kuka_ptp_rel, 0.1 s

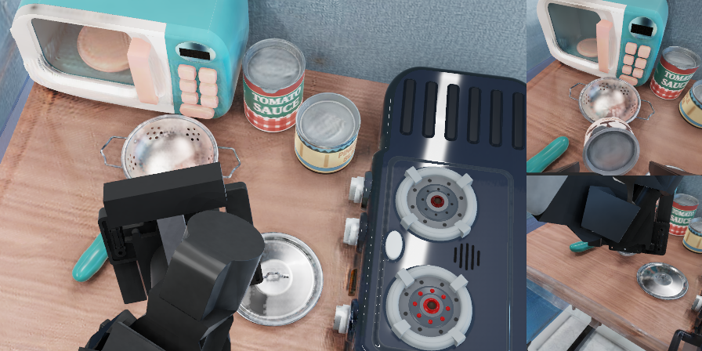R joints -20 65 22 7 -35 -26, 298 -21 56, 82 32 -47, 38 -92 6, 74. Camera -11 -161 793, 47 10 -88, 21 -98 0

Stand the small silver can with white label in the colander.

PTP_REL {A1 0.31, A2 1.68, A3 0.73, A4 0.27, A5 -0.30, A6 0.15}
